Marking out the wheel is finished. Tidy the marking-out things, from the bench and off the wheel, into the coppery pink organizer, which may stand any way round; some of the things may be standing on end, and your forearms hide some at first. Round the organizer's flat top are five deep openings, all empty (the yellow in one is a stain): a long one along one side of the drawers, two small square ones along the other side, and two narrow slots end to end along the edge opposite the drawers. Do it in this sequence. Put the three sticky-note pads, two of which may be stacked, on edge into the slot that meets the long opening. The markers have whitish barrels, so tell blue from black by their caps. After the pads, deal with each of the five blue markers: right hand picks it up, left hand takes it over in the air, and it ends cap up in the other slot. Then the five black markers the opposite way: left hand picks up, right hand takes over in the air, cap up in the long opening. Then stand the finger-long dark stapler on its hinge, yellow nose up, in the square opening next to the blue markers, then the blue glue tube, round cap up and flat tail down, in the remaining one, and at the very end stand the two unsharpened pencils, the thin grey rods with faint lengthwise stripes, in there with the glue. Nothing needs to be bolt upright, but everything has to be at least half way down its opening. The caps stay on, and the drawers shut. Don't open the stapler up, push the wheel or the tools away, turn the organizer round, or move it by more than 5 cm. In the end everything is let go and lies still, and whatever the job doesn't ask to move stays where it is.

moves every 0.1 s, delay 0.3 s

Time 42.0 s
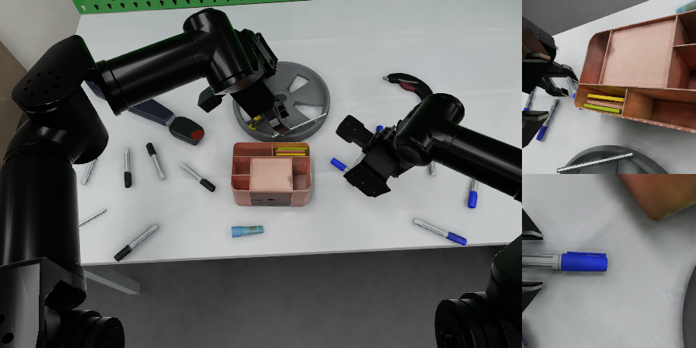C563 R558714355480597516564500577040e614623292 L512668365554582479500525597046e432601321

hold
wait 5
R500500500500500500460
R500500500500500500460
R500500500500500500472
R500500500500500500486
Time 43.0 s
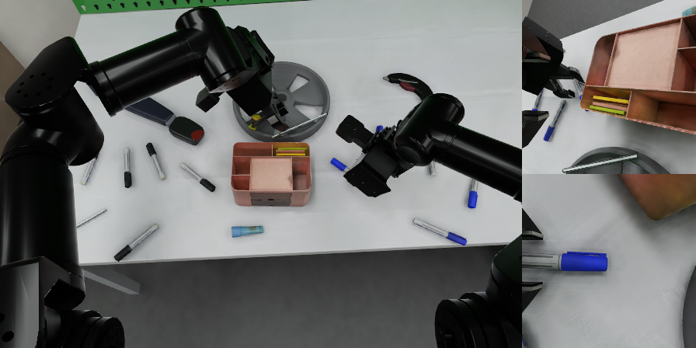C563 R558714355480597516564500577034e614623292 L512666365556580478500526597046e431601321

R500499500500500500486
R500499500500500500486
R500490500
R500482500
R496466503504500504490
R493456503506500507490
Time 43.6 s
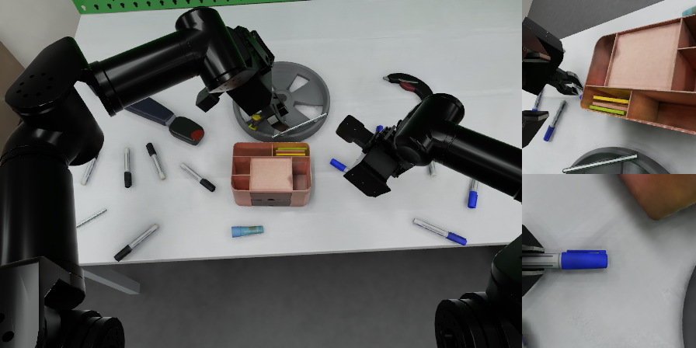C563 R558714355480597516563500577014e614622292 L512666365557580478500526597046e431601321

R484455502510500515490
R477460502514500520490
R477466497515500522490
R477469495514500522490
R477469495514500522490 L501495500498499496500
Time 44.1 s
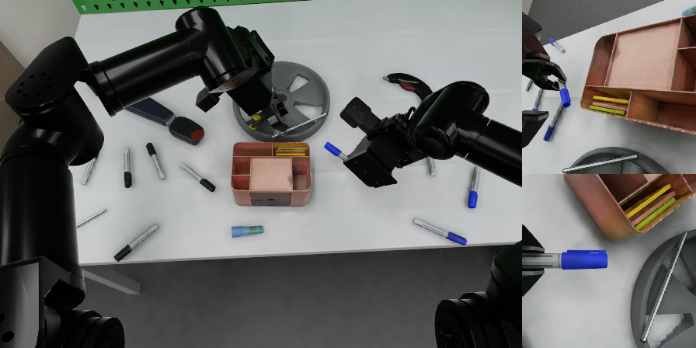C563 R550695357464589527562502578014e620617287 L512666365557580478500526597046e430601321

R476469496514500522490 L501490501496497493500
R479474495512500519490 L501479504491494485500
R481479495510500516490 L502470505488493478500
R487486496506500511490 L504470507488491477500
R491492497504500507490 L509474504488492478500
